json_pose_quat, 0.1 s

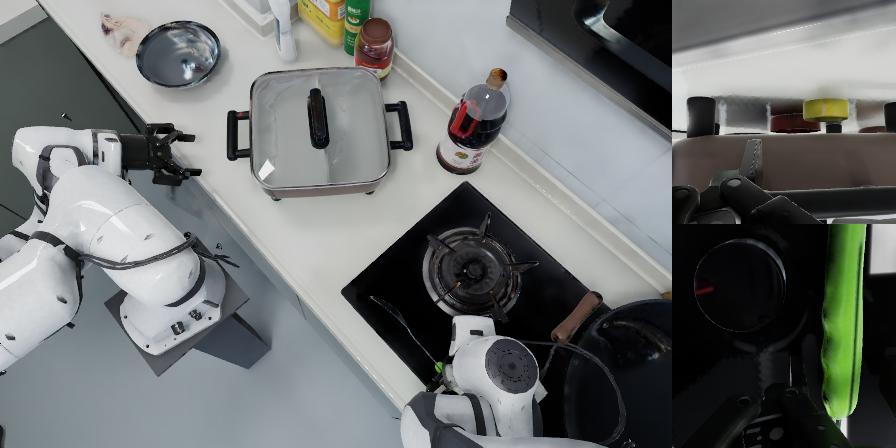R 271 -106 23, 0 3 -100, -100 5 0, 45. L 196 605 63, 78 -39 -49, 45 89 0, 87. Camera 72 2 979, 25 27 -93, 74 -68 0
{"right": {"position": [0.271, -0.106, 0.023], "rotation": [0.012, -0.691, 0.723, 0.010], "gripper": 0.045}, "left": {"position": [0.196, 0.605, 0.063], "rotation": [0.493, 0.200, 0.839, -0.117], "gripper": 0.087}}

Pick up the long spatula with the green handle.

{"right": {"position": [0.272, -0.106, 0.024], "gripper": 0.005}, "left": {"rotation": [0.492, 0.199, 0.839, -0.118]}}
